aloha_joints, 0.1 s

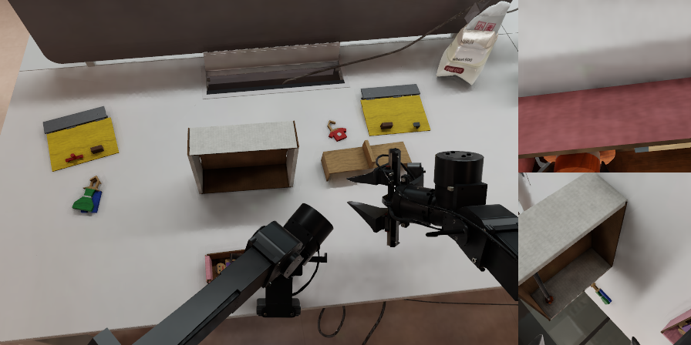R joints 1 100 69 -13 -41 90, 451 -187 146, 53 65 -54, -71 -2 -71, 43. L joints -45 134 112 -54 -15 141, 376 -41 31, 31 -2 -95, 10 99 2, 20. Camera 155 7 756, 50 -3 -87, -8 -100 0
[-0.789, 2.335, 1.960, -0.946, -0.257, 2.468, 0.23, 0.009, 1.742, 1.209, -0.223, -0.708, 1.564, 0.49]

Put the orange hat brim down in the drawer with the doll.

[-0.789, 2.342, 1.957, -0.936, -0.248, 2.474, 0.17, 0.010, 1.718, 1.117, -0.038, -0.562, 1.510, 0.43]
